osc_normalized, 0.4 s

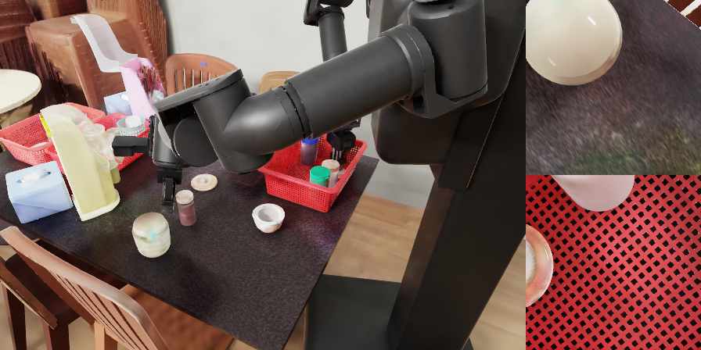R 74 -273 32, -1 0 -100, 50 -87 0, 14. L 502 72 114, 18 4 -98, 26 -97 1, 85. Camera 169 759 700, 12 -81 -57, -99 -14 0

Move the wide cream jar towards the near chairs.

[0.000, 0.000, 0.000, 0.000, 0.000, 0.000, 0.97, 0.054, 0.148, -0.012, 0.033, -0.120, -0.070, -0.92]
